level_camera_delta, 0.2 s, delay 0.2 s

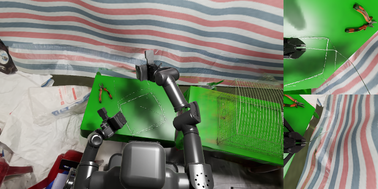R 12 1058 708, -30 68 67, 95 15 28, 1. L -138 1258 428, 30 67 67, 78 -58 24, 4. Camera 1340, 1 90 43, 100 -1 0

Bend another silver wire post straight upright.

R471496451525487486499 L499502499500500500496
